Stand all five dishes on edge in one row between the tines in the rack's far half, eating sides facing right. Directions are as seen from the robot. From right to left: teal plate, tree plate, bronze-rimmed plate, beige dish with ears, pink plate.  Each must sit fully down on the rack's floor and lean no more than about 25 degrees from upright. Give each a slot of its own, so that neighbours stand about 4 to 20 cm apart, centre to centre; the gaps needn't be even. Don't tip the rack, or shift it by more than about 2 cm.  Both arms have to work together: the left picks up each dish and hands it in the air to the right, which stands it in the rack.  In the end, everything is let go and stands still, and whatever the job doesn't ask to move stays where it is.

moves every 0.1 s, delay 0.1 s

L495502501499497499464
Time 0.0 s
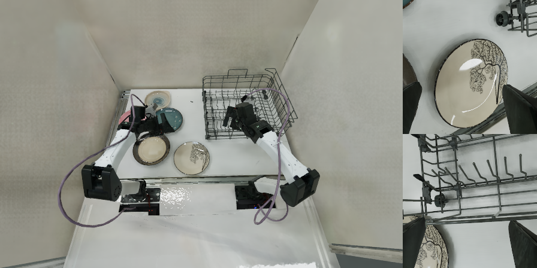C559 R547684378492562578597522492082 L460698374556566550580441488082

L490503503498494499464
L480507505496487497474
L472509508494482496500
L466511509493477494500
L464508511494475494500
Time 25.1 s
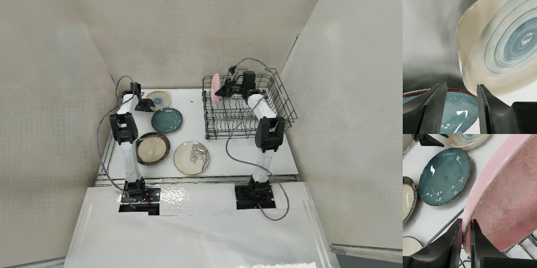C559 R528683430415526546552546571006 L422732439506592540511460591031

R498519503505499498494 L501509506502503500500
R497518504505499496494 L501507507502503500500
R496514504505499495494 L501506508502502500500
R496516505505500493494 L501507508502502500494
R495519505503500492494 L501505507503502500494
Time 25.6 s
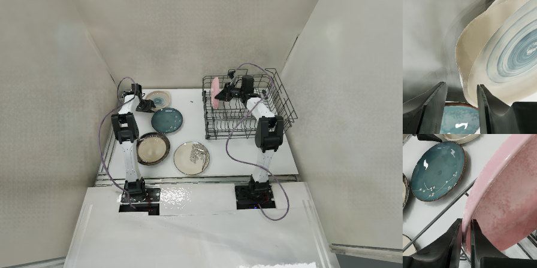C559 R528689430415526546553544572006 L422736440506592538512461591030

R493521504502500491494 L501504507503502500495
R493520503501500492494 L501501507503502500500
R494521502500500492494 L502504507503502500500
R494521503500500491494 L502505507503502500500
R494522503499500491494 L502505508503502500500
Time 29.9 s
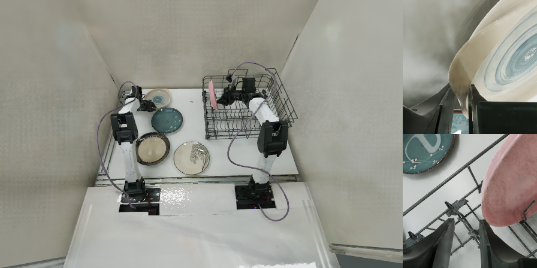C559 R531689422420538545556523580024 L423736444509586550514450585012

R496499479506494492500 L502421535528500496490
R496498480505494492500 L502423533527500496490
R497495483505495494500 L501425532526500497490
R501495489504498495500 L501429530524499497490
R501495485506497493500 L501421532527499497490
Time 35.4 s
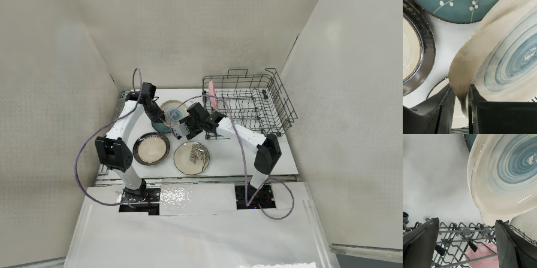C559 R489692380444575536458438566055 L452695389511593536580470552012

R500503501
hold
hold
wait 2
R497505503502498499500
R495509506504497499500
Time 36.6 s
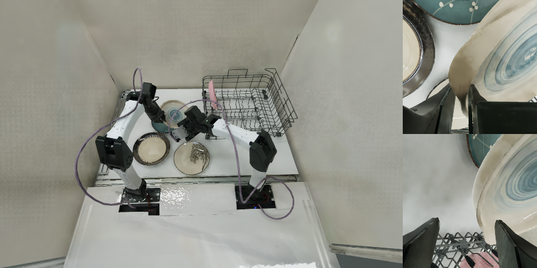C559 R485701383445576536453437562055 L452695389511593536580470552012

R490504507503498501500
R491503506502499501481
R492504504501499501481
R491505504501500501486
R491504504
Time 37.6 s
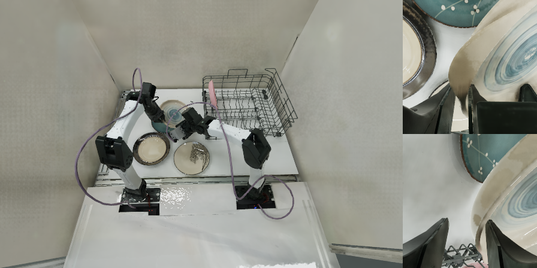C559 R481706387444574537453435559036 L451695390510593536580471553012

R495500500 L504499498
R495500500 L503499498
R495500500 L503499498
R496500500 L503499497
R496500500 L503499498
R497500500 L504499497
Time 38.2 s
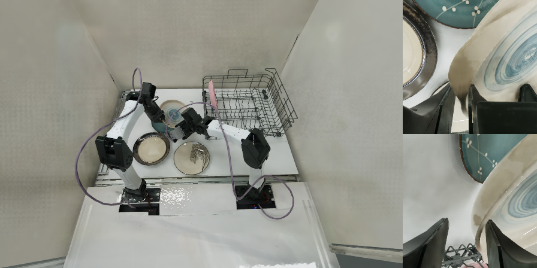C559 R481706387444574538453435559036 L451696390509593536580471553012

R497499500 L504499497
R498499499 L505499497
R498499499 L505499497
R499499499 L505499497
L505499497
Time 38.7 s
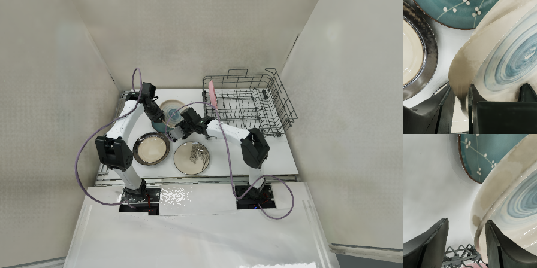C559 R480706387445574538453435559036 L451696390509593536580472553012

L505499497
L505499497
L504499497
L504499498
L504499498
L504499498
L503499498
R499499499500499500464 L503499498
R499499499500499500464 L503498498
R501502498499500499477 L502497500
R501504498499500499485 L501497502
R501504498499500499485 L501497502
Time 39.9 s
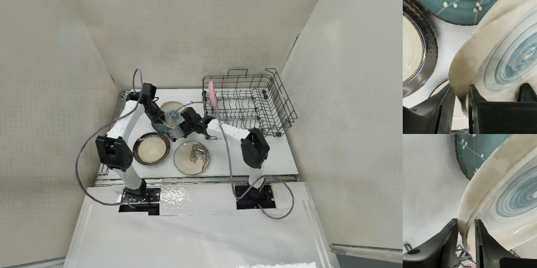C559 R480705388444574538453434559015 L451696389510593535580472553013

R501503498499500499485 L501497502
R501503498 L501497502501500499524
R501504498 L501497502501500499524
R501503498 L500497502501500500521
R498492502503499502487 L486501507502496507500
R495481505506499505488 L478505510502493511500
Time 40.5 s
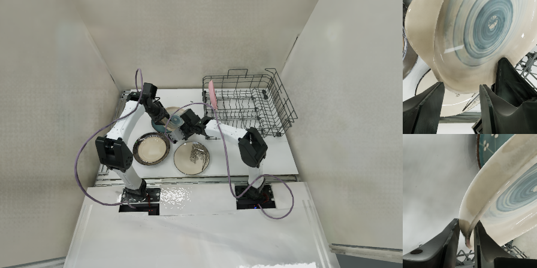C559 R482712385449579533450441563013 L458693387523591534580463548036

R495475510508500507488 L473511507500492513500
R496475513508501506490 L473513505499492513500
R497476512507501506490 L474504500499493513500
R499478510506501505490 L475495496499493512500
R500480508505502504490 L477482489499494510500
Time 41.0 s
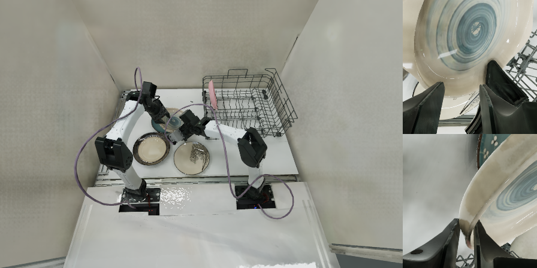C559 R480711385446578533449439561013 L457692388521591536579462548036

R500484505504501503490 L478470485499495509500
R498488510501501505490 L474472477499495507500
R496493515498501507490 L470477470499495505500
R494489525494502512490 L465489463499495502500
R491481533491502517490 L465498462498496501500
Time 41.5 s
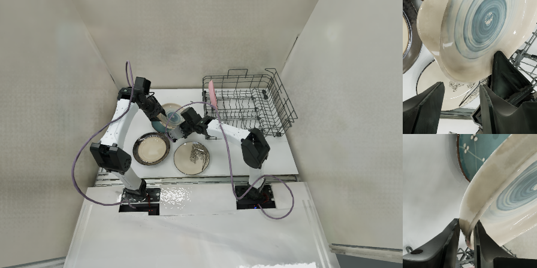C559 R480705388442573536454434559013 L453681384520589540577461550036

R487481528492501516490 L474509469496498502500
R486480526490500518490 L478514474496500501500
R486487520488499517490 L480519477497501501500
R487493516485497516490 L480520477497500500500
R490486514485497517490 L479516480500500501500
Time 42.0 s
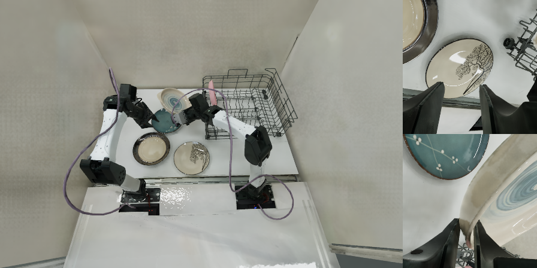C559 R481691400430560538471427562013 L445680373524588540573456553036

R496480512485498517490 L481514483502500500500
R500474510485499517490 L481518483501501500500
R498482505487498513490 L484518487
R500480499486498512490 L484519489500501501500
R504477494486498511490 L484521489500501501500
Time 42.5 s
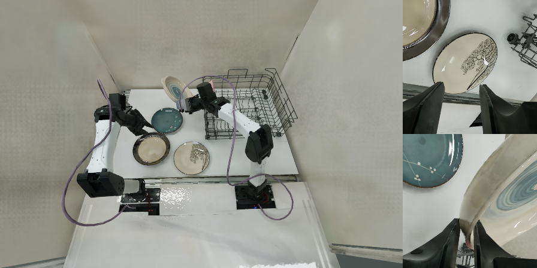C559 R484679407420549536487428568013 L440682366528586543569451554036

R509471492485499512490 L482524486500500500500
R507472490487498511490 L483521489
R514465490488500511490 L485521490501501501500
R518459487488500512490 L485523491501501500500
R521454485487501513490 L482527489500500499500
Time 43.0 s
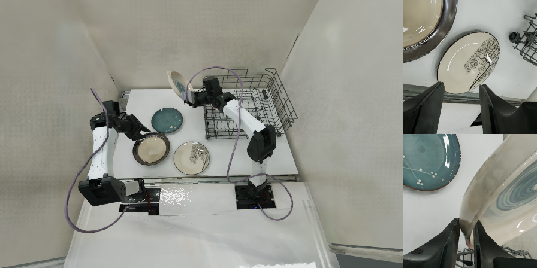C559 R489672408417545534496436576013 L435686362532583546565446553036

R517460486489500511490 L485523490
R520464488488500512490 L486522491500502500500
R524470490486500512490 L486524491500502500500
R529474491483501512490 L483527488500501499500
R524481493485501510490 L486525490
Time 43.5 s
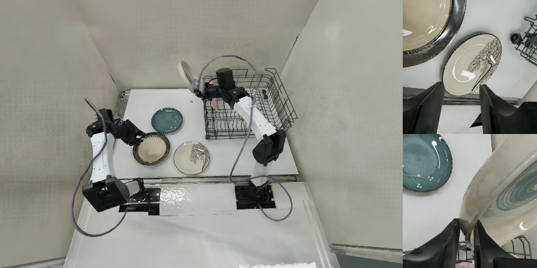C559 R499658407414537536509442581013 L431691359535580548560441554036

R525482497485501511490 L487524490500501500500
R526484498485500512490 L487525489500501499500
R530484501483500514490 L485528487500500498500
R533488505481501515490 L482531485500500498500
R536492509480502515490 L484532485501501497500
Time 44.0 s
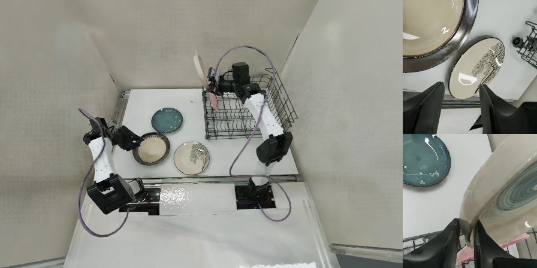C559 R514653411414531540524456586012 L425697356537577552555437555036

R528496507481500514490 L486529486501501498500
R523504509478498515490 L487531484502501497500
R520513513475497517490 L487532482503501496500
R512519513477496514490 L490529483502501497500
R510530517474496515490 L491531482502501496500
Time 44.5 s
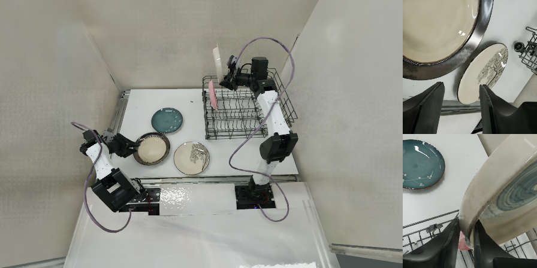C559 R530647416414524545538474589012 L419705352539572557548431554036

R512534522472497515490 L492533481502502495500
R512534524470497517490 L492539477502501492500
R511534525469498517490 L492542475503499492500
R505528517476497514490 L499532481502502494500
R499527511477495513490 L502528484503503496500
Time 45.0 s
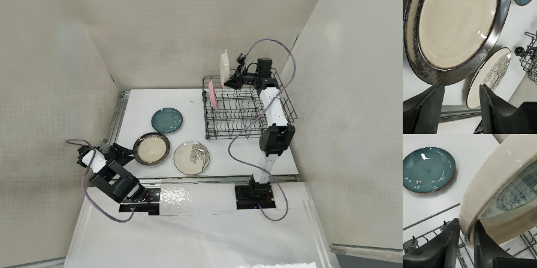C559 R538657425413522544546504589012 L413716346541566563539425554036

R495524508479494513490 L502525487504503496500
R494524508480494512490 L503527485503501494500
R494524507482494510490 L505524486501501494500
R493523505484494509490 L507520488501502495500
R494520503486494508490 L508517490501503496500
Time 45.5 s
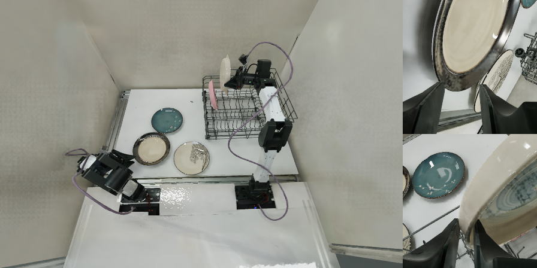C559 R539662428412521542546523586012 L411723343542561567535421549036

R495517502488494507490 L509517489500502495500
R495518502488494507490 L510517489499501495500
R496520503488494506490 L511517489499501495500
R496522503488494506490 L511516489499501494500
R496522503488494506490 L511515490499501494500
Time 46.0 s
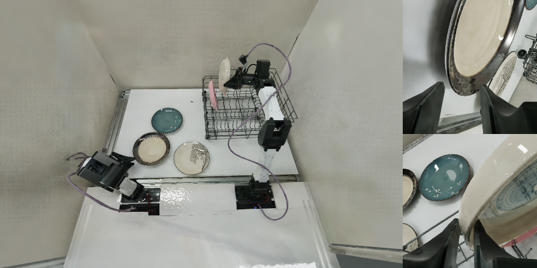C559 R538663429411520541545530584012 L409726342542558570534419547036

R497520501489494506490 L512512491498502494500
R496518500490494505490 L513509492498502495500
R496517500492494505490 L513507492498502496500
R496517500492494504490 L513506492497502495500
R496517499492493504490 L514506492497502495500
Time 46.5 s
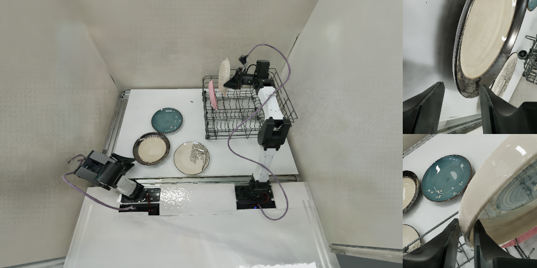C559 R538664430411520541545533583012 L409728342542556571534418546036

R497517499492494503490 L513506492497502495500
R498514497493495503490 L512505492497501495500
R499508495494497502490 L509503494497501496500
R499500494497498501490 L506501496498501497500
R499497495 L503500497
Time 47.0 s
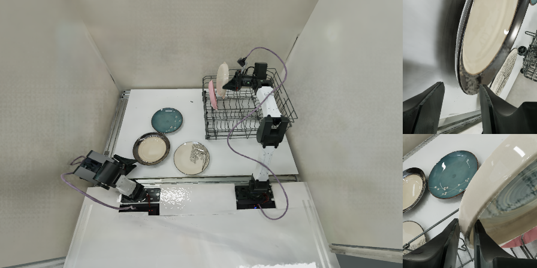C559 R537669431408519535540540583012 L412730340545556570531417546036

R499497497 L502501498
R500497499
R500496500
R500497500
R500498500
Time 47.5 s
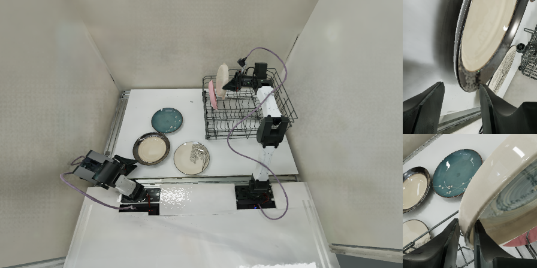C559 R537669430408519534539542582012 L413730340546555569530417546036

hold
hold
R499502499503502497490 L501503501499500500500
R499504498504503495490 L503506503498501498500
R500513498504504493490 L504507506
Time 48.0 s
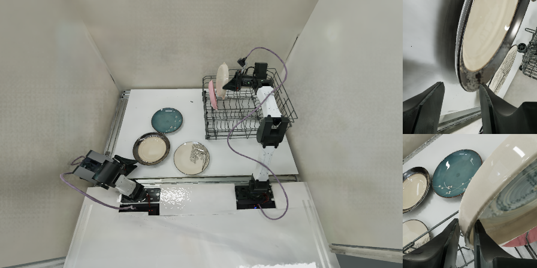C559 R537669430408519534539541583012 L412730340546556569530417547036

R502520498504506492490 L505509508
R501525497503505493490 L505508509
R500526498503504494490 L504507510
R499524501503502496490 L503506511
R498523502503502496490 L503504512
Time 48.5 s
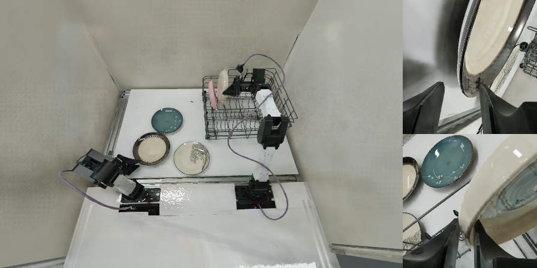C559 R539680429410525536544541580012 L415733341549556567530418548036

R498523502502501497490 L502503513
R498527503501501497490 L502502513502498501500
R498523502501501497490 L500500511503498501500
R497526503500501495490 L500500511503498501500
R496528504498501494490 L500499511503498501500
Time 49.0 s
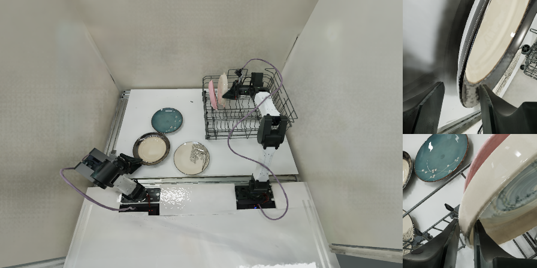C559 R539686429411527536544541580012 L417735343549558566529418550036

R495530504497501493490 L501499511503498501500
R493532502495501491490 L501499511504498501500
R492532502495501491490 L501498511504498501500
R493527502496501490490 L501498511504499501500
R494521502497501492490 L500497510504499501500
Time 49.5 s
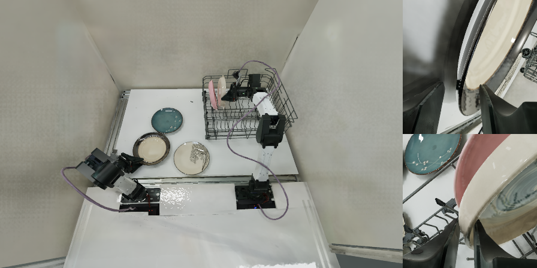C559 R538692429412533535547539579012 L418736345548558566529419551036

R495518503498501492490 L500497511504499501500
R495519503497501491490 L501498510504499501500
R494521503497501490490 L502498511504499501500
R495521502497501492490 L501497509504499501500
R496520501497501494490 L499497508504499501500
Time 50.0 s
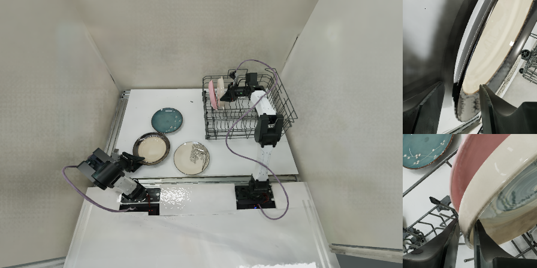C559 R536693430415539535549536579012 L419736347548558566528419551036

R498518500497501496490 L498497507504499501500
R499516501497501496490 L498497506504500501500
R499515501497501497490 L499497506504500501500
R499515501497501497490 L499497506504500501500
R499513502497501497490 L499497505503500501500
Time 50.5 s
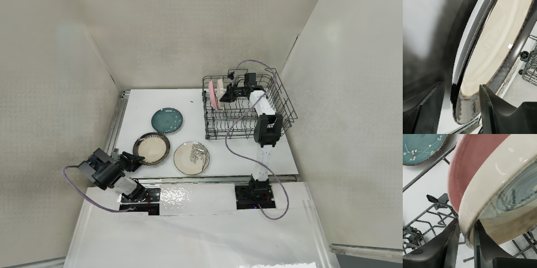C559 R536695430416542535550535579012 L419736347548558566528419551036

R499510501 L500497504
R499504501 L500497502
L501497501
R499495500 L501498500
R499495500
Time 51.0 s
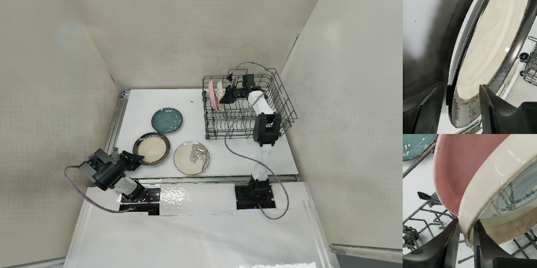C559 R536699430418545535552536577012 L418736348547557568530418549036

R499496499
R499496499
R499496499
R499497499
R499496499
R499496500
R500497500501500501517 L500500500500500499464
R500497500501500501517 L500500500500500499464
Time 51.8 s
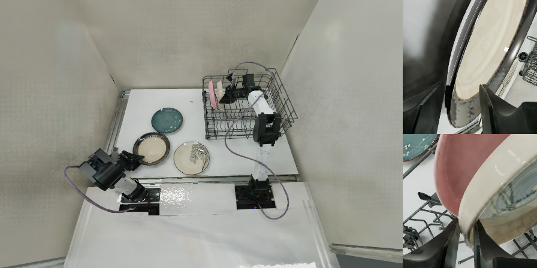C559 R536699430418545535552536577012 L418736349547557568530418548029

R500497500501500501516 L500500500500500500477
R501501496 L500499501501499499492
R502505494495501500500 L500499501501499499492
R502507494495501499500 L500499501501500499492
R502507494495501499500
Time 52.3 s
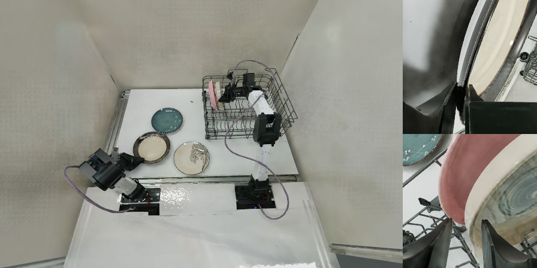C559 R535696432417542536551532580028 L419736348547557567530418549009

R510505490495501499500 L501494502503500497492
R519501487495501499500 L501489503506500495492
R526493480498501498500 L502478507513500491492
R530488474501500498500 L502468510519500488492
R517484467506500496500 L503455512522500487492
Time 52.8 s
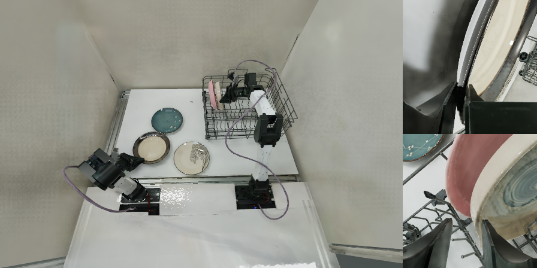C559 R538695428417544535551533579029 L418736348547556568528417548009

R501481464511498494500 L503443515524500487492
R488485466514498493500 L501437517523501488492
R480489472517498492526 L501431520519503494492
R477496477518499491526 L504428522515505498492
R478501480518500490519 L508427523510507500492
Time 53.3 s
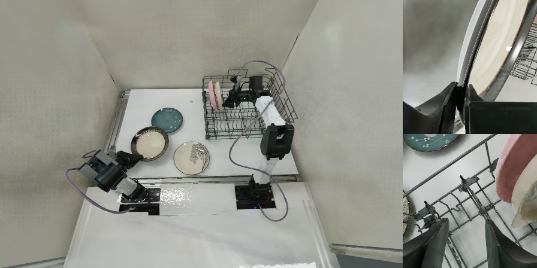C559 R537684412418542539550519585045 L418726350550546573525411539009

R477504482518502490500 L516432527506508501492
R475505484519502490500 L520441529501508502492
R474506484520503490500 L521449531498507505492
R472506487520503490500 L520455534497505509492
R472508489520504491500 L518458537498503512492
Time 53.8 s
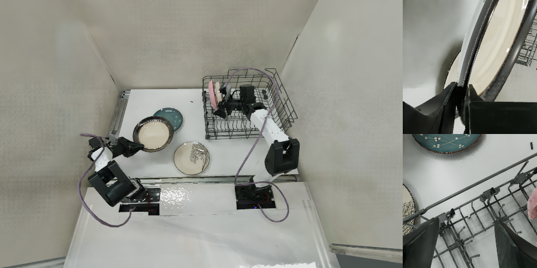C559 R524681398419541543545497589054 L426708358556549566537413533009

R471508491519505491500 L518459540499502514492
R481509499515506493500 L511464535502500512492
R480508499515507494500 L511464537504499513492
R479508498516507494500 L513467540503499513492
R472510492517506494500 L518467544503500516492
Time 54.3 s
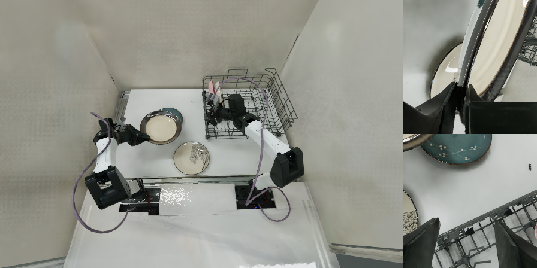C559 R512681389421538548542477588054 L434700367553562557551422538009

R476508495514505495500 L516467540506500513492
R478505497515506496500 L515466541508499513492
R479505497516508496500 L515465543508498514492
R474507491518507495500 L519463550509498516492
R477506493515506496500 L517463546511499513492
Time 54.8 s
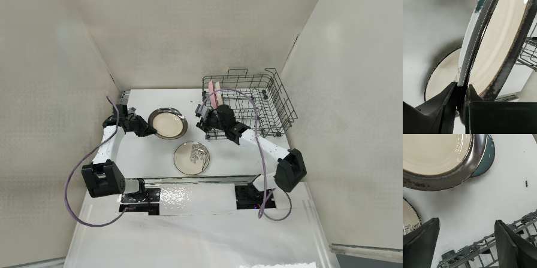C559 R500682379421534552538461584054 L444697375546575548564435540009

R479505496517507497500 L514465542512498511492
R479505498518509497500 L510466538512497510492
R474508493520508496500 L512466541512497511492
R478508495516507497500 L510466537514497508492
R479511503516508496500 L506467532515497505492
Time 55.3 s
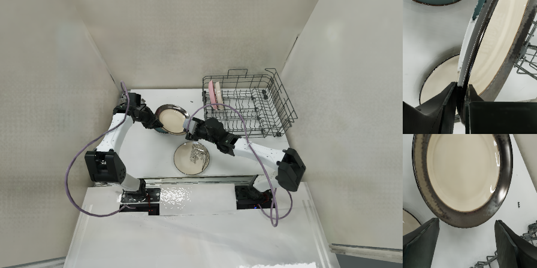C559 R487681369420526554534445576054 L451695382538582542574446540009

R482516510515509496500 L499469526516496503492
R480519509514509495500 L497469526516496502492
R479520505513507495500 L498467527517497501492
R486516507510507496500 L500466528518498500492
R490513510509508498500 L500468527517498500492
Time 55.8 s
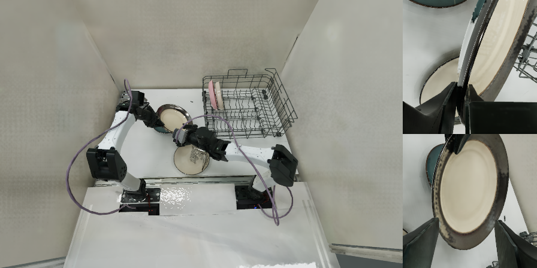C559 R478682366421520558532432566054 L452694383534584542575449541009

R492512512508508498500 L501473523515499500492
R491513511508507498500 L501480518512499499492
R491515510507506498500 L502486512509500499492
R491514510506506498500 L502490508507500499492
R490512509506506499500 L501492505505500500492
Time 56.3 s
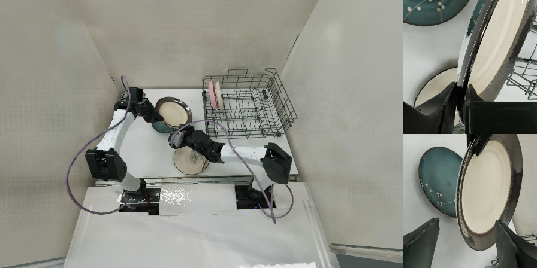C559 R475683366422516561532426560054 L452689389533579551575445537009

R491512509505506499500 L501494503504500500492
R493511509504506499500 L500498501
R496508510503506500500
R497506510502506500500 L499503500
R498506509502505501500 L499504499
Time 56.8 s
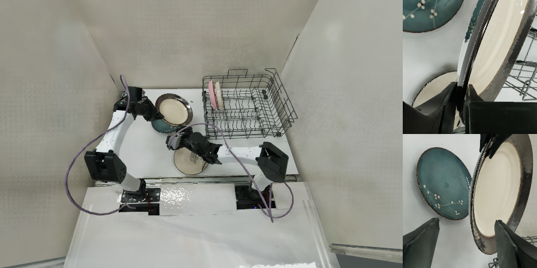C559 R473684366423515562531423557054 L452686390534576555575443534009

R497507509502505500500 L499504499
R497507509501505500500 L499504499
R498508508501504500500 L500504498
R499504505501503500500 L500504498
R500497503 L500504499
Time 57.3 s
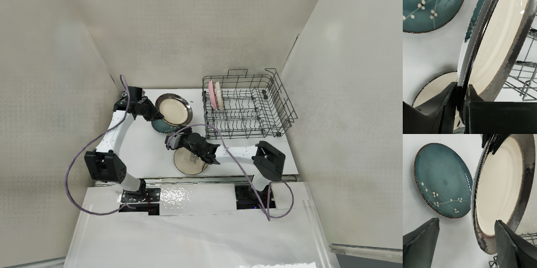C559 R472687368425515565531423555054 L452686390534576555575443534009

R500495501 L500504498
R499497500 L500504499
L500504499
L500503499
L500502499
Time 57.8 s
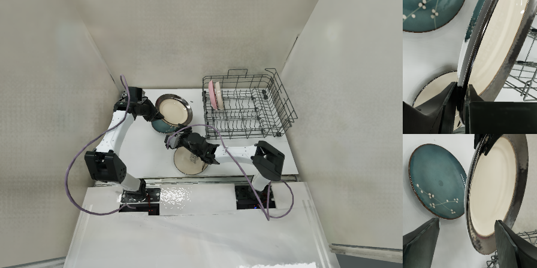C559 R473686369426513566534422553054 L452687390533577555575443534009

hold
hold
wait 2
R493501501499502501500
R485500503498505503500
R481504510498506503500
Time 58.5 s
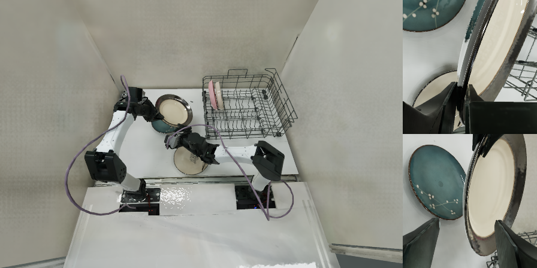C559 R471685369426513566534422553054 L452687390533577555575443534009

R482509517497507504500
R490514523497506503500
R495512524497505503500
R499508523498504504500
R501503519498503504500
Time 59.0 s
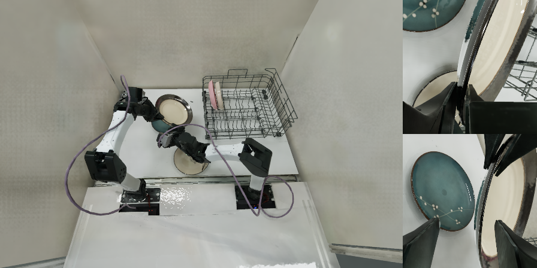C559 R464689373428514568536423553054 L452687390533577555575443534009

R501502516499502504479
R499502513498501504479
R499503513498500503484
R499505514498500503500
R499505513498500503500
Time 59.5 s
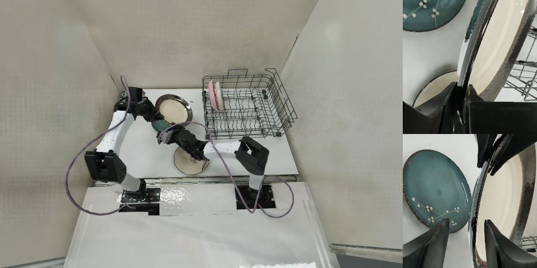C559 R464690377430513570538423552034 L452687390533577555575443534009

R499506513498500503500
R499504510498500503500
R500502508499500503500
R501501507499501503500
R501500506499501503500
